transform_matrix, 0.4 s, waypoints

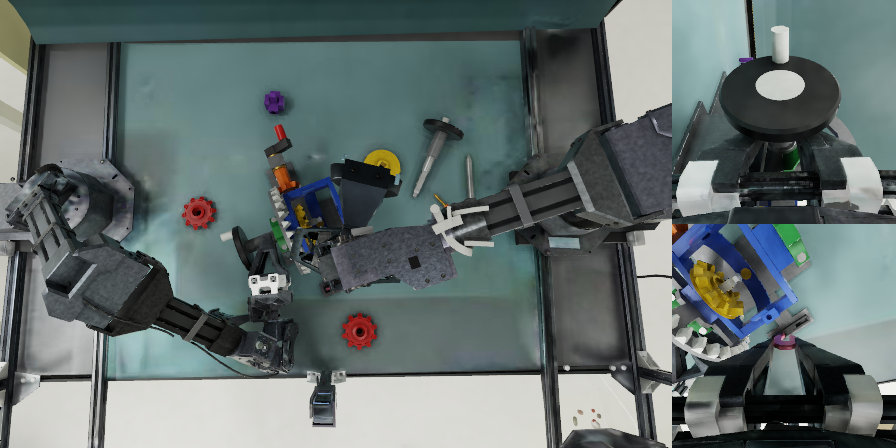R -104 -37 178, 15 -2 -99, -23 -97 -2, 21. L -73 97 91, 100 8 3, -3 1 100, 21. Camera -161 -10 797, 16 -2 -99, -2 -100 2
right matrix: 0.961 -0.232 0.147 -0.104 -0.232 -0.973 -0.020 -0.037 0.147 -0.015 -0.989 0.178; gripper: 0.021
left matrix: -0.084 -0.031 0.996 -0.073 0.996 0.014 0.084 0.097 -0.016 0.999 0.029 0.091; gripper: 0.021

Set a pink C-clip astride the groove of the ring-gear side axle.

right matrix: 0.743 -0.658 0.117 -0.072 -0.655 -0.752 -0.074 -0.011 0.137 -0.022 -0.990 0.179; gripper: 0.011
left matrix: -0.082 -0.023 0.996 -0.075 0.997 0.008 0.082 0.098 -0.010 1.000 0.022 0.090; gripper: 0.017
